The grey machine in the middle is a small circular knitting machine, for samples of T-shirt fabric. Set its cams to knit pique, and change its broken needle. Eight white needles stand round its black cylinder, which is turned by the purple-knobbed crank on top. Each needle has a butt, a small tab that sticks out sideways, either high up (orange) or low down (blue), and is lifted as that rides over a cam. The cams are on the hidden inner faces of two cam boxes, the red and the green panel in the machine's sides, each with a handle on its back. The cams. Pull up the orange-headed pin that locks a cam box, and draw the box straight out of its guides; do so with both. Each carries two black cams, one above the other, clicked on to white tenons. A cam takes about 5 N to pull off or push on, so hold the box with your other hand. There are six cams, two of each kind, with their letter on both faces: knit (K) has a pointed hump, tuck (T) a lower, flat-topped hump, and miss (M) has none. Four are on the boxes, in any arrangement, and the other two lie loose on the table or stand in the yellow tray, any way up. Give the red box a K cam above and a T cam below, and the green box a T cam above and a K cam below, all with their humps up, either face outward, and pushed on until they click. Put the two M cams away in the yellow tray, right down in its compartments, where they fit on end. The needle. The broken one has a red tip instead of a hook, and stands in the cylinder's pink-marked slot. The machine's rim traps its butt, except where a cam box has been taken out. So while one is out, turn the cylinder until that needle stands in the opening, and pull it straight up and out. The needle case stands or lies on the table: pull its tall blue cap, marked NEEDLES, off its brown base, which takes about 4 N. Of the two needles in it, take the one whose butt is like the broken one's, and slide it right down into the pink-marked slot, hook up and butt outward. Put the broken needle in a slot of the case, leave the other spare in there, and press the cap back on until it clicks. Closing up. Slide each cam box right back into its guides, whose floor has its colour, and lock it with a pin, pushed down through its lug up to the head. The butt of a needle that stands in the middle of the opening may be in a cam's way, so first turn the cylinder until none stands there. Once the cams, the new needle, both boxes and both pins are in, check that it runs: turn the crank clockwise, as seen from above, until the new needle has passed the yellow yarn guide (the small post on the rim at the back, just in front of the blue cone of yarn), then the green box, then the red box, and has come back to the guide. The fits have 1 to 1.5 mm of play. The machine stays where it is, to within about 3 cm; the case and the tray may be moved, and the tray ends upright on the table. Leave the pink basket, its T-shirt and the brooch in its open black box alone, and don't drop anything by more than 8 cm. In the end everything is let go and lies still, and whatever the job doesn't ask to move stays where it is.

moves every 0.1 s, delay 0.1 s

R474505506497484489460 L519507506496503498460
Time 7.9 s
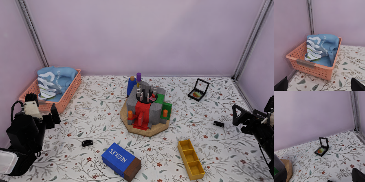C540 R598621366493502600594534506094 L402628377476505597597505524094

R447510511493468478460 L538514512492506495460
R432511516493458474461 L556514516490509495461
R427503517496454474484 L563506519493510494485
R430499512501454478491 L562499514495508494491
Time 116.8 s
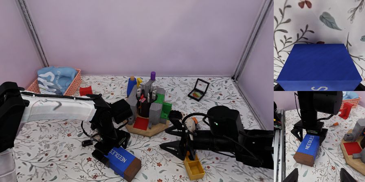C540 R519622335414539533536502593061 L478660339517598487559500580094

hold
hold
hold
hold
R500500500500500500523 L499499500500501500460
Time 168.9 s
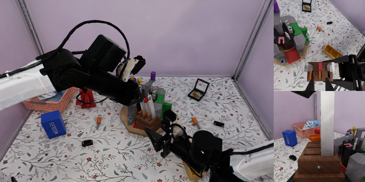C540 R510619346431502572572500569052 L499594352564568535567473431018

R501505500 L489508508
R501505500 L501502500499504500500
R501505500 L504499497499505499500
R501505500 L503499497500505499500
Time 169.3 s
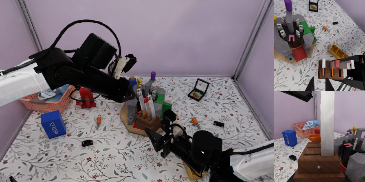C540 R510620346431502572572500569052 L495596356562569536569473433018

R501504500 L503499498500504499500
R500503500 L502499499500503500500
R501502500
hold
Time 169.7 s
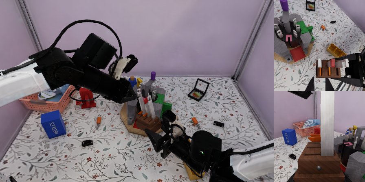C540 R510620346431504572572500569052 L495596355564569534567473431018

L501499501
hold
hold
hold
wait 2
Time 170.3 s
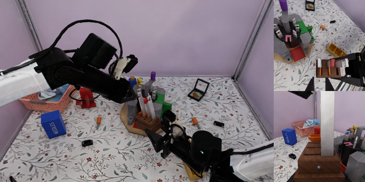C540 R510620346431504572572500569052 L495596355564570533566473430018

L500498501
L500497500
hold
hold
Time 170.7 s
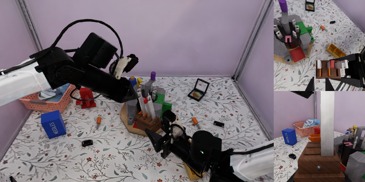C540 R510620346431503572572500569052 L496595355564569534566472430018

hold
L499502500
hold
hold
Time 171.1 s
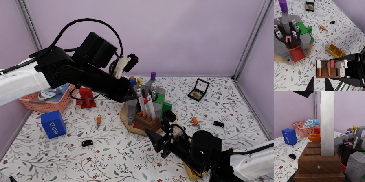C540 R510620346431503572572500569052 L496595355564569533566473430018

hold
L505505501
L510509502
L510509502
L509506502
L506500502
L505498501
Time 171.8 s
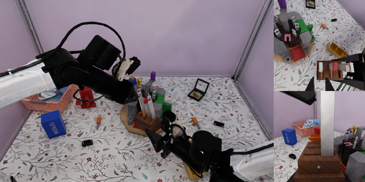C540 R510620346431503572572500569052 L497598356562571532567473431018

L505498501
L505498501
L505498501
L504499501
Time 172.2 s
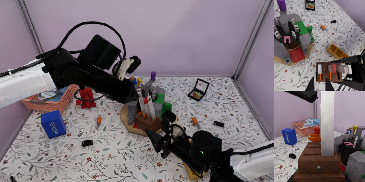C540 R510621346431504572572500569052 L498597356564569533566473430018

L505503502501500499500
L506505504
L508508505
L508512504
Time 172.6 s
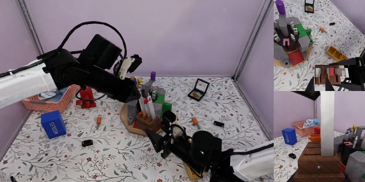C540 R510621346431504572572500569052 L499597357565568534566472430018

L508515504
L508516504
L507517503
L506520502498500503500
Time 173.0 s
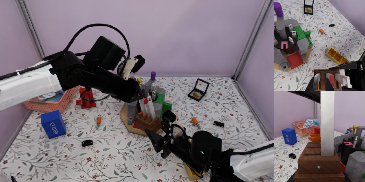C540 R510621346431504572572500569052 L502598359566567535565472430018

L503517501498500503500
L501514500498500503500
L500510500
L499508499
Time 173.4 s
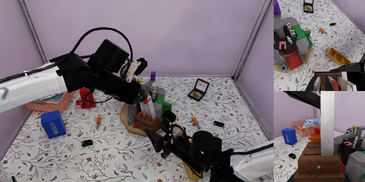C540 R510621346431504572572500569052 L503601359565568534566473430018

L499508499
L499507499
L499507499
L499507499
L499506499
L499504499
hold
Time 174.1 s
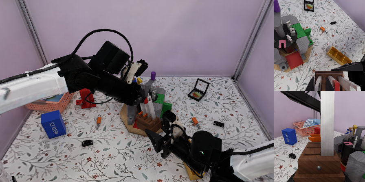C540 R510621346431504572572500569052 L503603359564569533566473430018

hold
L499500499500500500495
L499501500500500500495
L499500500500500500494
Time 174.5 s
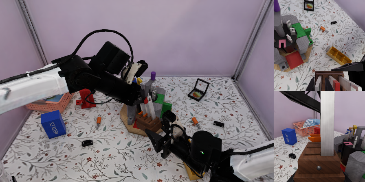C540 R510621346431504572572500569052 L503603359563570533566473430014

L500498500500500499495
L500497500500500499495
L500497500500500499495
L500497500500500499495
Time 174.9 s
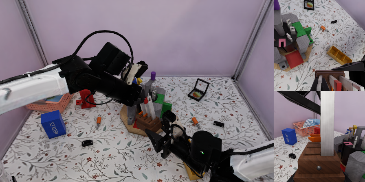C540 R510621346431504572572500569052 L503603359563570533566473430006

L500498500500500500495
L499498500500500500495
L500498500500500500495
L496496499501500504507
L492495497502500508500
L492488497502500509500
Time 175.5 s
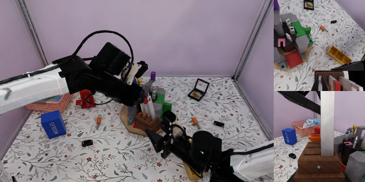C540 R510620346430503572572500570052 L503603358563571533567473430006

L492482498503500509500
R501504502 L491478499503500508500
R501504502 L491477500503501508500
R501504502 L496472502504501504500
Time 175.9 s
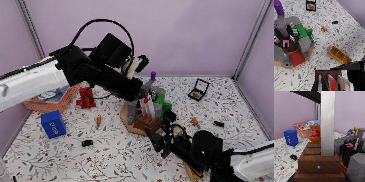C540 R510619346430502571571500570052 L502596359560572535569477431006

R501504501 L501468505505502501500
R500504501 L501478503504502501500
R499504500 L500488502503502501500
R499503500 L498499500501501503500
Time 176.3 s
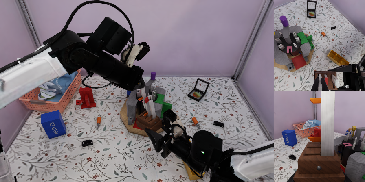C540 R510620346431503573573500569052 L503588360561570537568478430006

R499502499 L498501500501501503500
R499502500 L500500501501501502500
L500498502
L501497501
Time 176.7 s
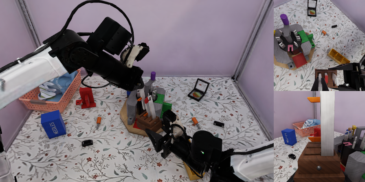C540 R510620346431503573573500569052 L502588359559571537568479430006

R498501499 L500497501
L500497500
hold
hold
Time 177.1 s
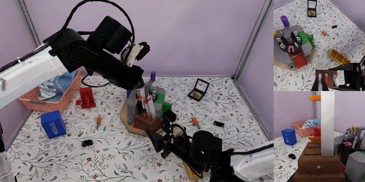C540 R510620346431503573573500569052 L502588360560571537568480429006

hold
hold
hold
hold
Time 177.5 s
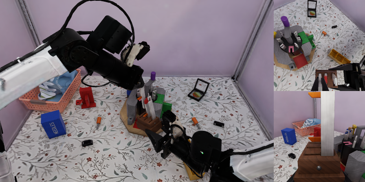C540 R510621346431504573573499569052 L502587360560571537568481429006

R500498500
R500498500
R517498490 L500500500500500500490
R534498479
R533498480 L486495492502500501495
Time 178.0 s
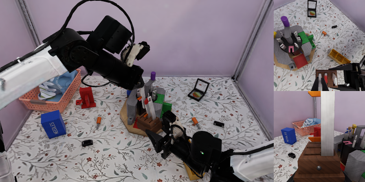C540 R512622346431505572572499569052 L502587360560571537568481429006

R521492486 L471490484504499502495
R507493497 L473490502507496503495
R503502500 L480488522510493502495
R503503500 L497495549512491502495
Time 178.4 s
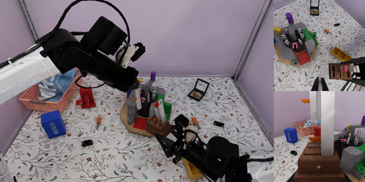C540 R518620341430503572572500570052 L497586359557571541569485430006

R503503500 L508507567512489504495
R503503499 L514516580512488504495
R503503499 L514520581512488504495
R502502499 L511516564510491501495
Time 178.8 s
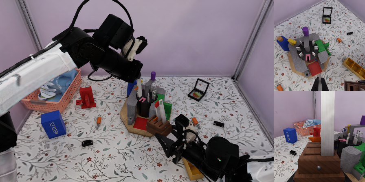C540 R518620341431503572572500569052 L501592379548570552577495436006

L508508549510494498495
L504504529508496496495
R500497499 L503503517507498496495
R500497499 L501512511504499497495
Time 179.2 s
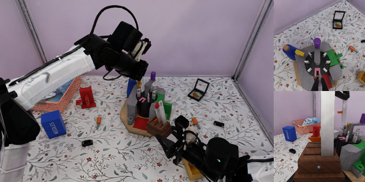C540 R519621341431504573573499569052 L504598390545567558580499440006

L498516507503499498495
L494513503502499498495
L491511501502499499495
L491497500503499497495
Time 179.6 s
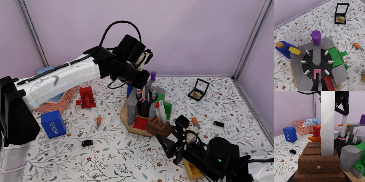C540 R519620341431504572572499569052 L505611390542572556580500440006

L492486501504499496495
L493482502504499496495
L493483502504499496495
L493484502504499497495
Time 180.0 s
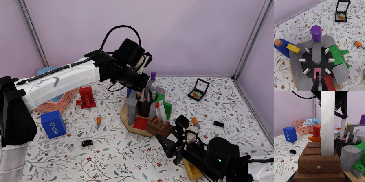C540 R519620341431504572572499569052 L504611390543571556580500440006

L493484502504499497495
L493485502503499497495
L495489502502499498495
L498496501
